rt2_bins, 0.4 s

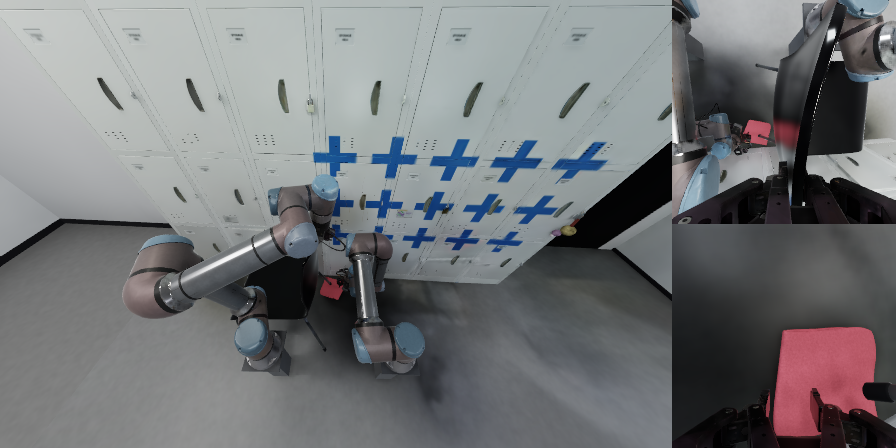R 496 -65 -349, 9 25 -97, 33 91 26, 45. L 295 61 444, 19 17 -97, 4 98 18, 13. Camera -220 -28 1049, 71 1 -71, 2 -100 0

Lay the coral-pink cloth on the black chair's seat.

0 129 128 127 128 128 128 125 128 131 130 128 128 128 254
